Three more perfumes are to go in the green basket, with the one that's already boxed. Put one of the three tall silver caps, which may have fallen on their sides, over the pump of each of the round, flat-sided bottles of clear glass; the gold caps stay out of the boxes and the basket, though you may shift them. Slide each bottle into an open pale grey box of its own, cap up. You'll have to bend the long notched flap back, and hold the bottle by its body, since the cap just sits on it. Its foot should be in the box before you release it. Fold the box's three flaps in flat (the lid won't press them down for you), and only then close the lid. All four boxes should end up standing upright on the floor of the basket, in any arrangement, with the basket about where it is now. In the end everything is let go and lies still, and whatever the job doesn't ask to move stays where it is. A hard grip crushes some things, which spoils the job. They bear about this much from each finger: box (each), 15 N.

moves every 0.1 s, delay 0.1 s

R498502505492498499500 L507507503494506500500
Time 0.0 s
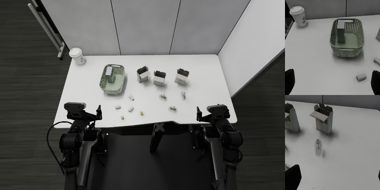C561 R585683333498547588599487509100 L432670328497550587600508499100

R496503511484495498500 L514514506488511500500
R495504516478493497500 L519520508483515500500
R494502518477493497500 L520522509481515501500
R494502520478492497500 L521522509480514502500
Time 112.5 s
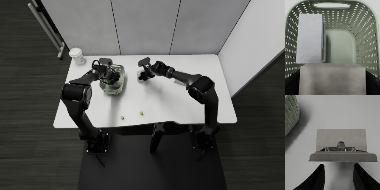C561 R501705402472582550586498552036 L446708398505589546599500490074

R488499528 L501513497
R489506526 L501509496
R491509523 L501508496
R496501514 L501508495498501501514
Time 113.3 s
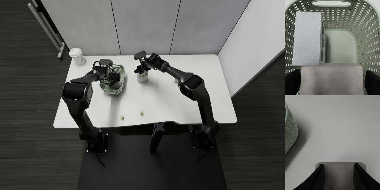C561 R497705412474583549587498550036 L446709398505589546599500489083

R539492497497515501500 L509477499498505501500
R542492497497517501500 L517486501498509501500
R543492496496517501500 L521492501497511501500
R545492495496518501505 L527496502497513501500
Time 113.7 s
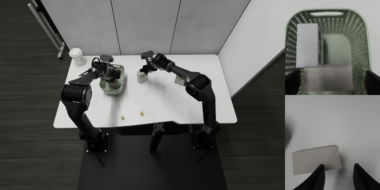C561 R508704411481586548594500535036 L449702399506589546599501484083

R547493494496518501505 L531501504496516501500
R545493494497517501500 L531504503495516501500
R546494494497517501514 L533504504495517502500
R547494494496518500514 L534504504495518502500
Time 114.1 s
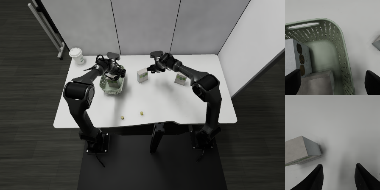C561 R522703409490588547598502518044 L458701402512589543595502469083

R545494494496517500507 L532503503496517502500
R546494493496518500515 L533504503496517501495
R547494493496518500515 L534503503496518501495
R545495493497518500508 L532503503496517501495
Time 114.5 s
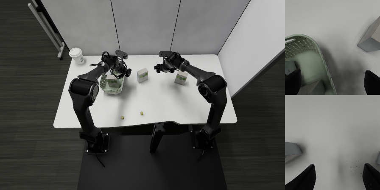C561 R535702407499590543600502500064 L468701405518590538588503452081

R546495492497518500515 L533503503496518502495
R547495491496518500515 L534503503495518502495
R545495492496517500508 L532503502495517502495
R545495491496517500515 L532503501495517502495
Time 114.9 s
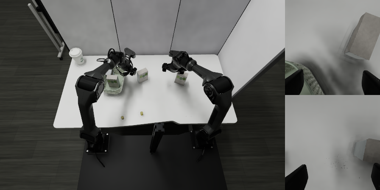C561 R549701406507592539598500481082 L479702408523591533577503436075

R542495491496517501515 L530503501496517502495
R538496491497516501508 L528503500496516501495
R530496492497513501500 L522503498496513501495
R518497493498508501500 L520503498496511501495
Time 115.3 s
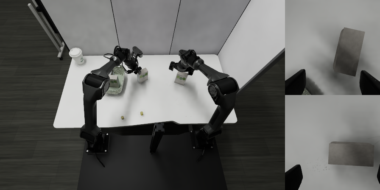C561 R561700404514593534594499465096 L488702411527592527565503424069

R509497495499505501500 L518502498496510501495
R504498496500503501500 L517502498496509501495
R503498496 L514502497496508501495
R503498496 L512502496497507500495
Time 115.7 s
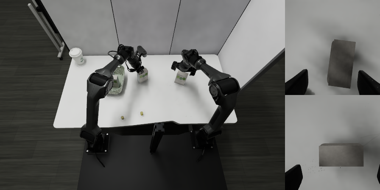C561 R564700404515594532592498461096 L493703412528593523558503419063

R502497497 L511502496497507500495
R502497498 L511501496497507500495
R502499499 L511501496497507501495
L509502495497506501495
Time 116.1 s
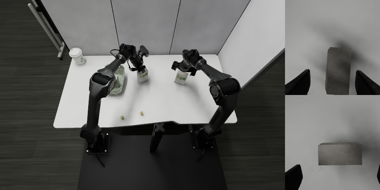C561 R564699403515593532592499460096 L496703413529593521553502415057

L506502494497504500500
L503502494497503500500
L502501494497502500500
L502501495497501500500
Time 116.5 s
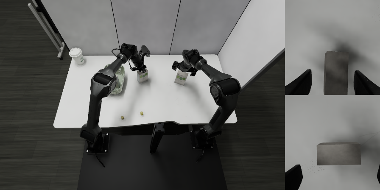C561 R565699403515594532592499460096 L497703413530593520551502414054

L502501495
L502501496
L501501497
L501500498
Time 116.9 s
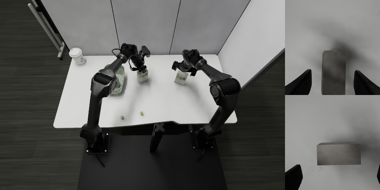C561 R565699403515594532592499460096 L498703412530594518550500414054

hold
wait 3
R501510502 L500512500500501500495
R502519505 L501523500500502500495
R502528508500500501495 L501531500500501500495
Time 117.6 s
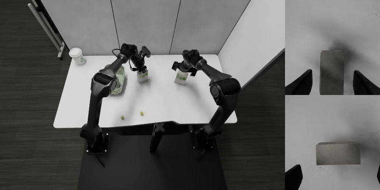C561 R565700402515594531591499459096 L498704412530594517549500413052

R502533512501499500495 L500534502501500500495
R502535513501499500495 L500523502
R502535513 L501512502
R502524510 L501504502501500500495
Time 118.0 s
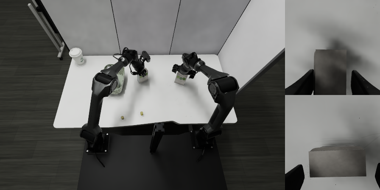C561 R566709404515594531591499459091 L498713411530594516549499413047

R501514507 L501501502501500500495
R500507505 L500501502501500500495
R499505505 L500501502501500500495
R499505504 L500500502501500500495
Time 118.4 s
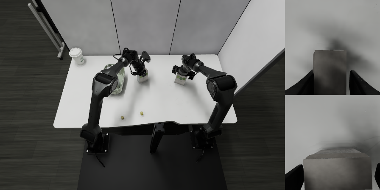C561 R567713406515594531591500459091 L498714411530594516549500413042

R499504503 L500500501501499500495
R500502502 L500501501500500500495
L500501500500500500495
hold
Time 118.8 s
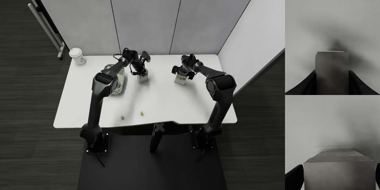C561 R566714406515594532591500459091 L498714412530594517549500413037

hold
hold
R500500500500500500495 L499501499500500500507
R500500500500499500495 L499501499
R500500500500500500495
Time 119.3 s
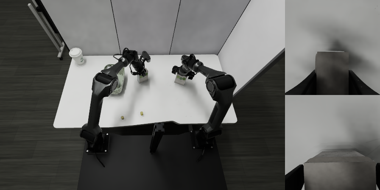C561 R566714406515594532591500459087 L498714412530594517549500413036

R500500500500500500495
R500500500500500500495
R500500500500499500495
R500500500500500500495
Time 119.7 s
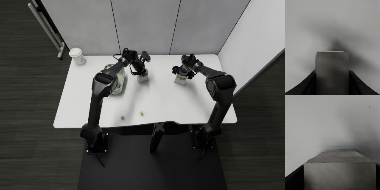C561 R566714407515594532591500459081 L498714412530594518549501413036

R500500500500500500495
R500500500500500500495
R500500500500500500495
hold
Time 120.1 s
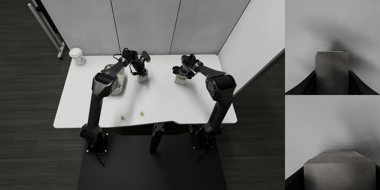C561 R566714407515594532591500459075 L498714412530594518549501413036

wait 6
L495486500500497500500
L491471501500494500500
L491471501500494500500
R495495498 L488460505503489499500
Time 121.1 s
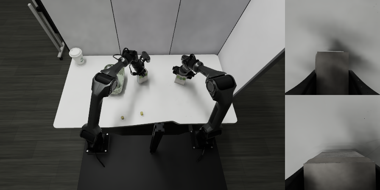C561 R566714407515594532591500459074 L497713410529595515550498413036

R490491497500499500500 L484450510506485497500
R489489496 L483448512508484497500
R476489493500498500500 L480450510507483497500
R464490492500497500500 L479454508506483497500
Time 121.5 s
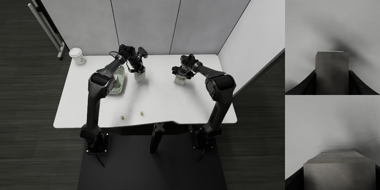C561 R565714405515594531592499460074 L493702410527594520560499420036

R458490491501497501500 L478457507506483497500
R456491491502497501500 L475460508505483498500
R457493491501498501500 L472462508505482498500
R460493491501498500500 L472466508505483498500
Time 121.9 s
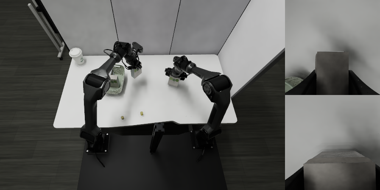C561 R552713402513594532594499465074 L486693410524594526573500431036

R461494492501498500500 L466469508504480498500
R463495492501498500500 L461472508503478498500
R474500495 L456477508502476499500
R485504498 L454480508502476500500
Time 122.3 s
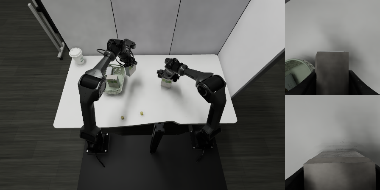C561 R539713399511594532595500468074 L476688411519594529585499448036

R495502500 L455482508502476500500
L455484508502475500500
L455484507502475500500
L455484507503475500500
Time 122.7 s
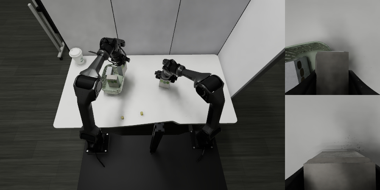C561 R537714398511594532595500468074 L462687412510595530596499471036

R499500501501500500515 L468484507504483500500
R500500501501500500515 L482484506504490500500
R499500500500500500509 L492485505504496500500
L496485504504498500500
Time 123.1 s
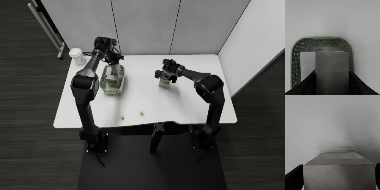C561 R537714399512594533595499468088 L453687412504595530599500487036

L497485505505498499500
L498485505505498499500
R498485496 L499486505505499500500
R497470491 L499489505504499500500
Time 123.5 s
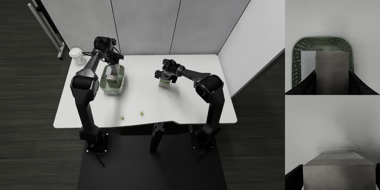C561 R537714399512594533595499468088 L453685412504595531599500488036

R497466490 L499493504
R500461486500499500500 L500497503
R503460484500497500500
R514467477501492500500
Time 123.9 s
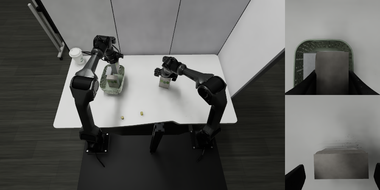C561 R536705397512593534595500468088 L453683413504594533599500488036

R524474472501487500500
R528484472501486499500
R529488473502484500500
R530488473503484500500
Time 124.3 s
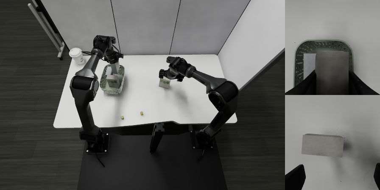C561 R543697388508593535598499481088 L453683413504594533599500488036

R528488474503484501500
R528487474503484501500
R528487473502483501500
R527487474502484501500
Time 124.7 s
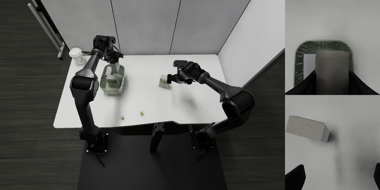C561 R553694380502592538600499498088 L453683413504594533599500488036

R527487474503483501500
R527488474503483501500
R525489475503484500500
R517492482502489500500
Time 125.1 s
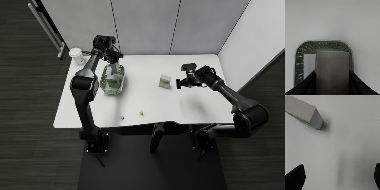C561 R563690371495592539599499516088 L453683413504594533599500488036

R513493485502491501500
R513494485501492501500
R513495485501492501500
R511495486500493500500
